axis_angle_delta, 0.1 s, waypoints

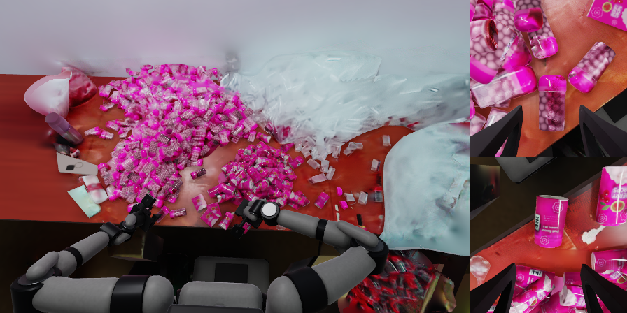R 301 -80 100, -1 0 -100, 54 84 0, 60. L 313 324 80, 47 -33 -81, -58 -82 0, 51. Camera 68 -37 1138, 44 2 -90, 4 -100 -1

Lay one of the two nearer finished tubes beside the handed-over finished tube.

right position: -1.1 0.5 0.3; rotation: -0.05 -0.99 0.14 0.7; gripper: 6.0
left position: 0.0 0.0 0.0; rotation: 0.59 0.78 0.21 0.6; gripper: 5.2
